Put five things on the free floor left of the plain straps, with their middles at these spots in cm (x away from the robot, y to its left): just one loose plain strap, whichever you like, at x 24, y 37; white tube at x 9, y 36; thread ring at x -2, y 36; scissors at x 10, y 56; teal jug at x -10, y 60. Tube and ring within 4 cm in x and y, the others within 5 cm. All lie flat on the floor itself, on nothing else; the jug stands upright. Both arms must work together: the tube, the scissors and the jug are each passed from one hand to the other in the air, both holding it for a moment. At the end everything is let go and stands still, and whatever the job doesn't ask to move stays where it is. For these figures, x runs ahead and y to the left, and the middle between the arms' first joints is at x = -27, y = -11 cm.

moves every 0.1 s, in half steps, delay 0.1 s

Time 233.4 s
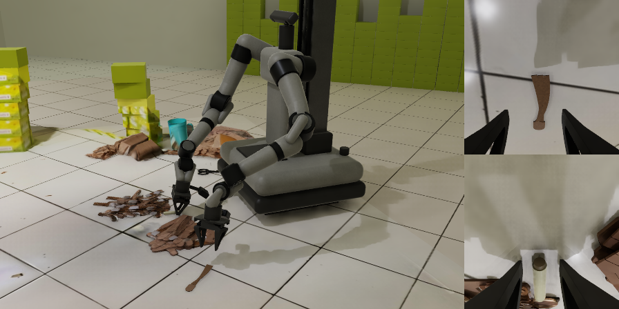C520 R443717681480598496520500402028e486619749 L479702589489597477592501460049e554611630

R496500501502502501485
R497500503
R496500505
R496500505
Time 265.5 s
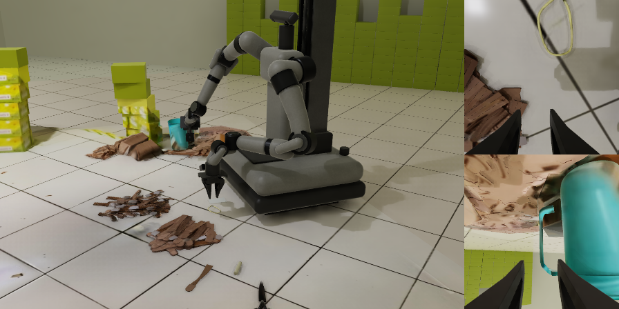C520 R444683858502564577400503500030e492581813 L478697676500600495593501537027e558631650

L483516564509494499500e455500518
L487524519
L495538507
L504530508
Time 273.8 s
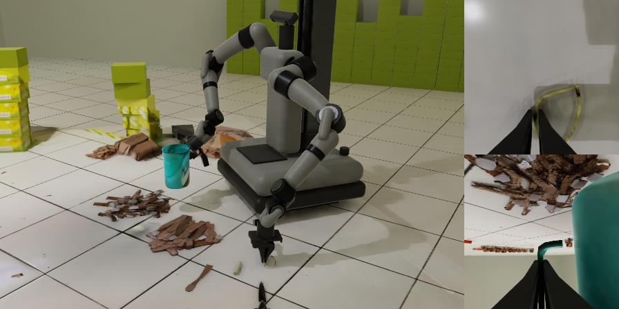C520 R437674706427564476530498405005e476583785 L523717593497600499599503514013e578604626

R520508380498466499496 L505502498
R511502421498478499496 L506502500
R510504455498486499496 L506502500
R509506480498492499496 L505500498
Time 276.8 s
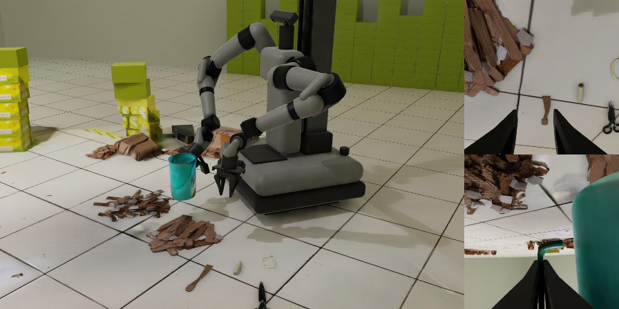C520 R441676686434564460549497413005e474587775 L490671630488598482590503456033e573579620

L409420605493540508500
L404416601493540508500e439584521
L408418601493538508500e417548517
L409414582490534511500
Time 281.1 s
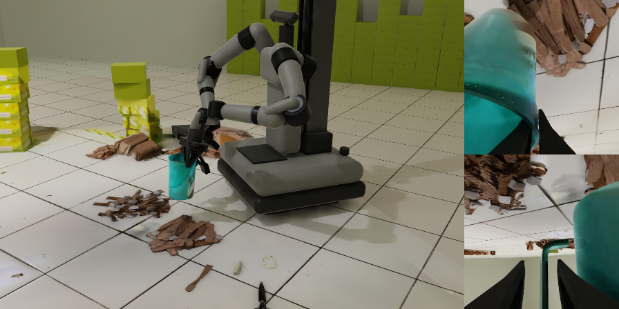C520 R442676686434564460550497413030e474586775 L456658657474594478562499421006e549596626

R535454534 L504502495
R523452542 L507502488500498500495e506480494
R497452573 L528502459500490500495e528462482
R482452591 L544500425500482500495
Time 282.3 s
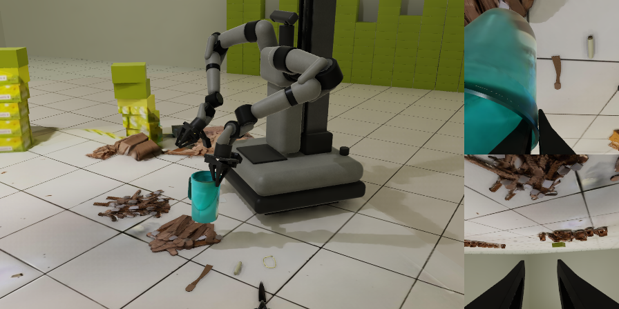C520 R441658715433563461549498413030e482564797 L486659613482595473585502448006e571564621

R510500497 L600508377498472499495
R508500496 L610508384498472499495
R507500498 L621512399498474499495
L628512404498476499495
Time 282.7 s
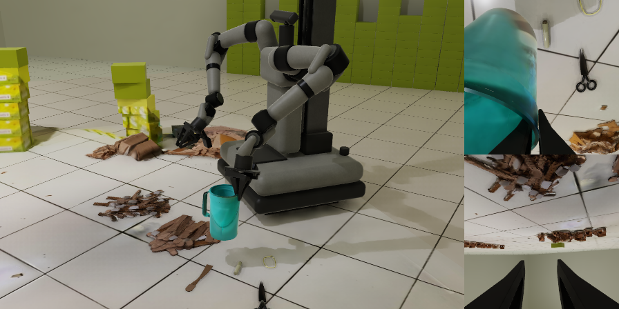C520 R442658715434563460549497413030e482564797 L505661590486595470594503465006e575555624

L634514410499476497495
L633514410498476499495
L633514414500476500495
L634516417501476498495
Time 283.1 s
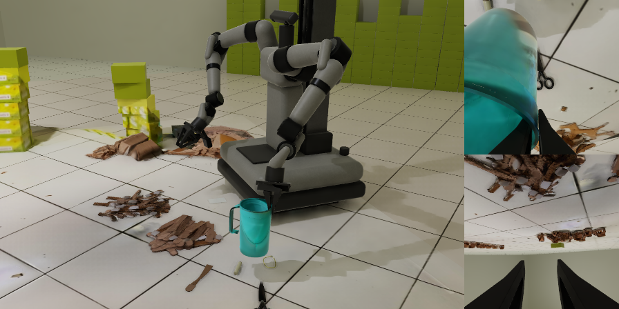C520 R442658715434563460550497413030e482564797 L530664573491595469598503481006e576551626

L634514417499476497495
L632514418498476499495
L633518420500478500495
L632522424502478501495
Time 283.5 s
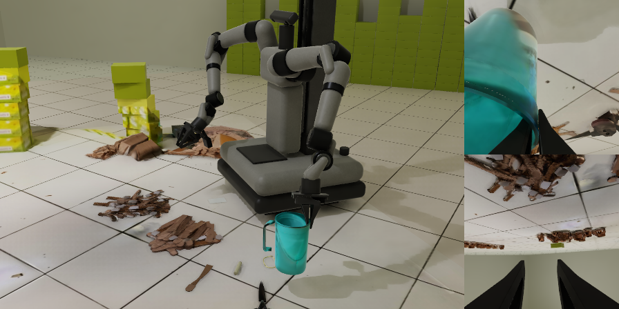C520 R442658715434563460550497413030e482564797 L553666558496594467600502496006e576553625

L615522433502480501495
L597516437500482500495
L566522460500488500495
L544528480500492500495
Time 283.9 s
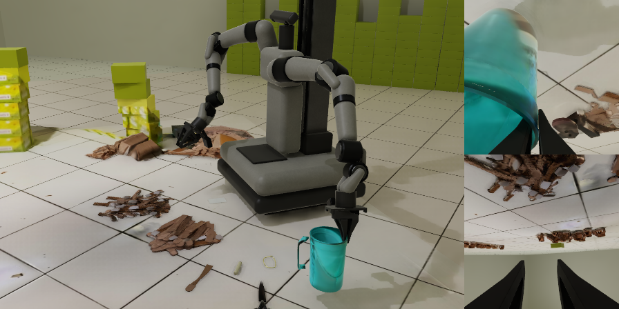C520 R442658715434564460550497413030e482564797 L578670542502594467599502512006e574568621

L520540499
L506546502
L505538498
L505530498
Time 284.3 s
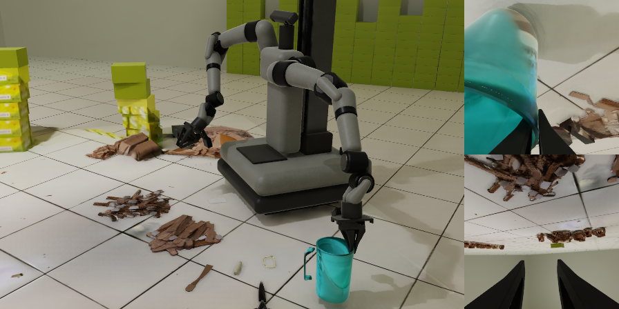C520 R442658715434564460550497413030e482564797 L581677541502595468599503514006e574577621

L507516498
L509506499
L508498496
L508494495
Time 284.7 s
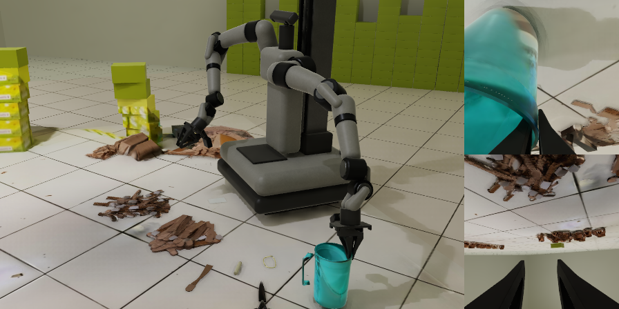C520 R442658715434564460550497413030e482564797 L580682542501595469599504514006e574582621

L509492493
L509492493
L506494494
L503498499
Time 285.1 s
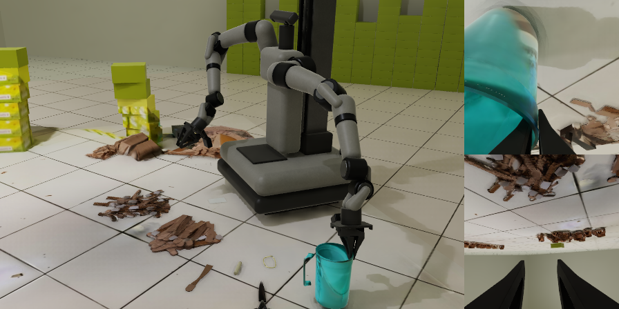C520 R442658715434564460550497413030e482564797 L581682542501595468599503514006e574582621

hold
hold
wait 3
L498500499500500500525
L498500499500500500525
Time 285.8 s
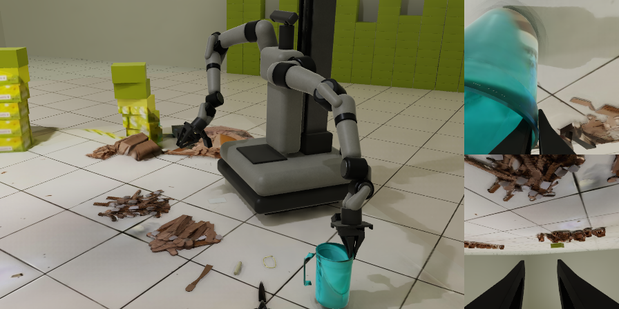C520 R442658715434564460550497413030e482564797 L581681541501595468599503514008e574582621

L500500500500500500520
hold
hold
hold
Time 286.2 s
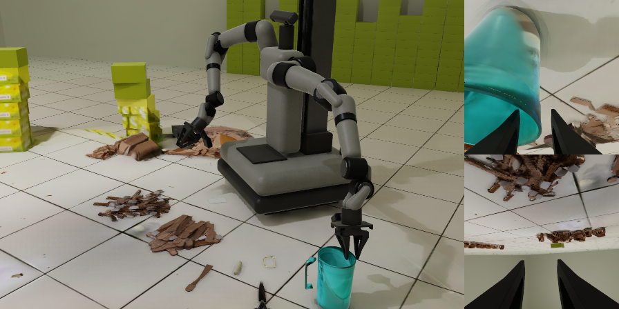C520 R442658715434564460550497413030e482564797 L581681541501595468599503514029e574582621

hold
L499498502
L499494502
L502468505
L493446508
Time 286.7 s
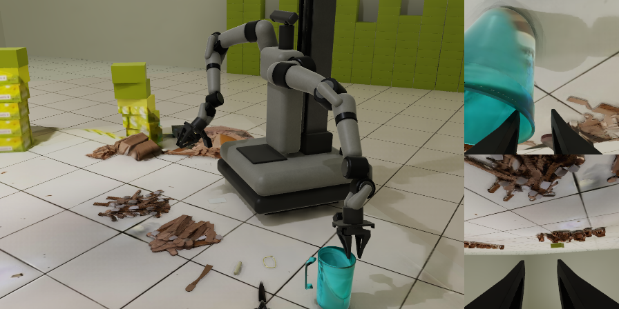C520 R442658715434564460550497413030e482564797 L583681542503595469599502514029e574579621

L487420506497504501500
L483406505497506503500
L467424526504522501500
L452446544507536498500
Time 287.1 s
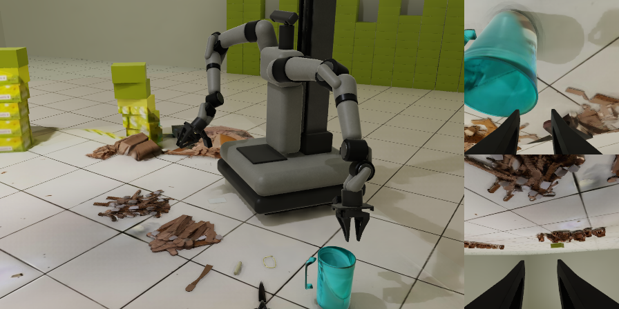C520 R442658715434564460550497413030e482564797 L581667546502595470600501510029e575565622

L429462574514554497500
L417470595521566495500
L415468593521568495500
L425466584517562493500
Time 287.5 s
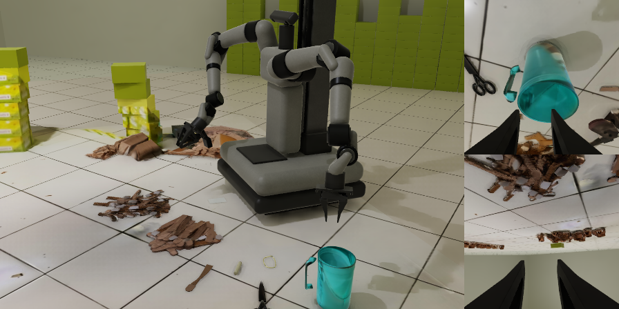C520 R442658715434564460550497413030e482564797 L568660561496598482596498471029e575551625

L441472557511544498500
L458482540508530501500
L484492520504514499500
L492496510503506499500
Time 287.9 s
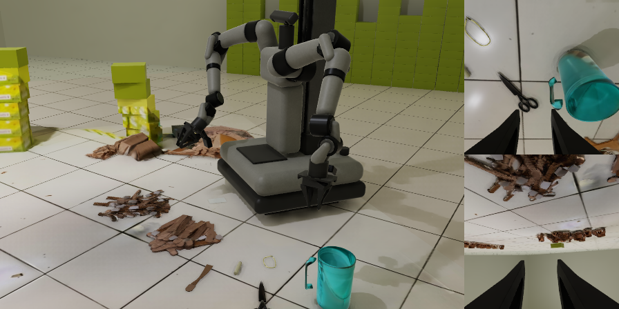C520 R442658715434564460550497413030e482564797 L558656572495599490584499445029e576545628

L494498504
L494500504
L496500505
L497500503
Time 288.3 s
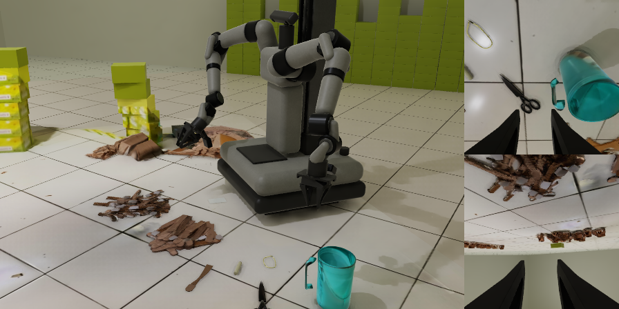C520 R442658715434564460550497413030e482564797 L558656572495599491583499444029e576545628

hold
hold
hold
hold
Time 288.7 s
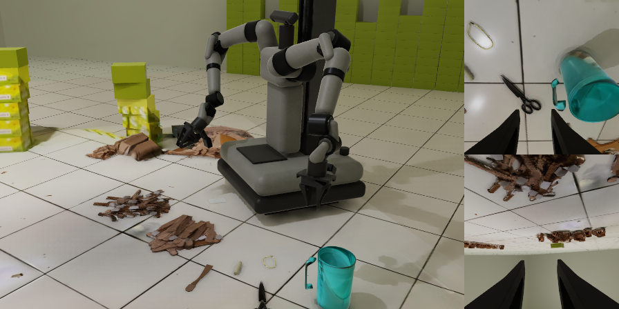C520 R442658715434564460550497413030e482564797 L557656572495599491583499444029e576545628

hold
hold
hold
hold
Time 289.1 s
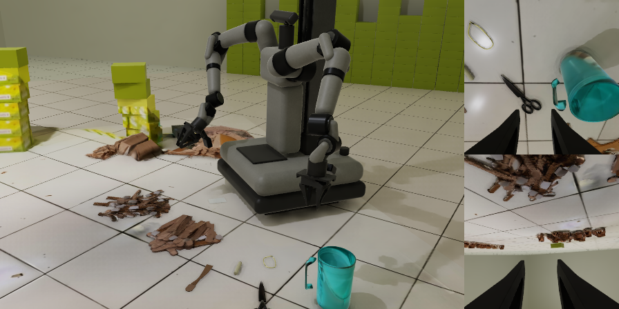C520 R442658715434564460550497413030e482564797 L557656572495599491583499444029e576545628

hold
hold
hold
hold
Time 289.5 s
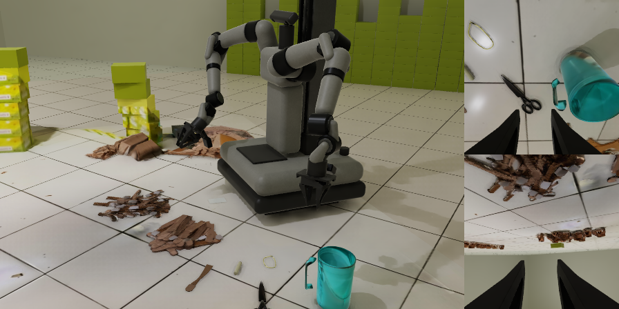C520 R442658715434564460550497413030e482564797 L557656572495599491583499444029e576545628

done
